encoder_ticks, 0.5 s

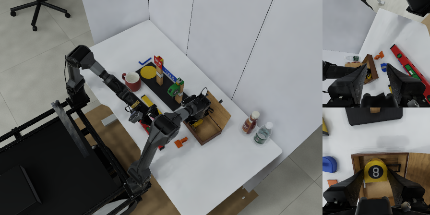R joints 12 117 -88 8 61 -81, 409 -214 39, 7 13 -99, 100 -6 6, 60. L joints -64 102 -62 34 -7 39, 209 -150 117, 31 -80 -51, -51 31 -80, 50. Camera -151 -672 1291, 31 42 -85, 81 -59 0
2180,3377,1050,2133,2745,1127,60,1317,3212,1344,2434,1969,2492,50

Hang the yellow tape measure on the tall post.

2180,3380,1050,2135,2746,1127,19,1409,3274,1401,2359,1692,2830,50
